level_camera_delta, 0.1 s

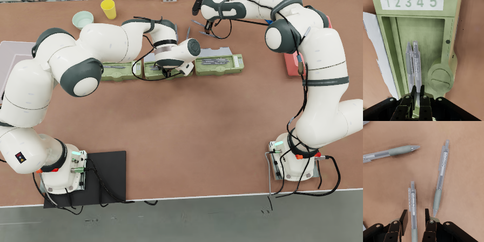R 153 1070 955, -3 100 5, 37 -3 93, 32. L -109 1055 694, -44 85 29, 11 37 -92, 10. Camera 1105, 0 94 35, 100 0 0

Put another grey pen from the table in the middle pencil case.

R500500500500500500499 L499498499500500500490
